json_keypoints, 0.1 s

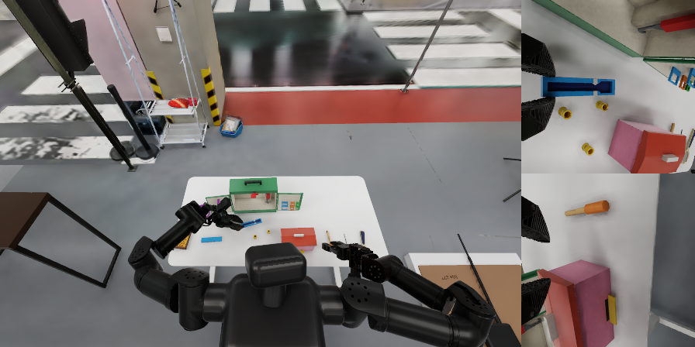R 332 -287 123, 57 37 -74, -23 93 29, 44. L 446 158 84, 9 -69 -71, -94 -29 16, 25. Camera -114 14 1263, 62 3 -79, 2 -100 -2
{"right": {"points": [263.9, -331.6, 211.0, 339.2, -316.8, 113.3, 324.3, -257.2, 131.9]}, "left": {"points": [435.2, 240.9, 169.1, 425.0, 151.0, 87.1, 467.8, 164.1, 79.9]}}

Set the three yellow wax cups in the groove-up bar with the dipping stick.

{"right": {"points": [257.3, -340.3, 199.1, 332.7, -336.0, 100.3, 319.3, -274.4, 113.8]}, "left": {"points": [433.5, 237.7, 156.6, 431.0, 154.0, 68.9, 464.4, 163.5, 65.8]}}
